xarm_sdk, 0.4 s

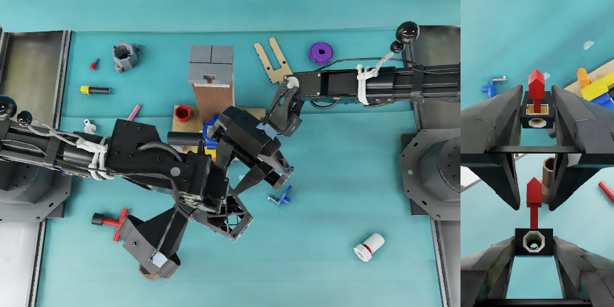R -56 19 182, -67 56 -49, 64 76 -1, 27. L -86 44 199, -2 1 -100, 65 76 -1, 22. Camera -158 -3 784, 26 2 -96, 0 -100 -2
right.set_servo_cartesian([-55.7, 18.8, 181.7, -178.5, -60.6, 138.6])
right.set_gripper_position(339)
left.set_servo_cartesian([-85.6, 44.4, 199.4, -179.7, -1.1, 139.5])
left.set_gripper_position(281)

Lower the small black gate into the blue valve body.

right.set_servo_cartesian([-55.6, 18.9, 181.7, -178.5, -60.6, 138.6])
right.set_gripper_position(0)
left.set_servo_cartesian([-91.0, 48.6, 199.6, -179.6, -0.4, 139.5])
left.set_gripper_position(288)
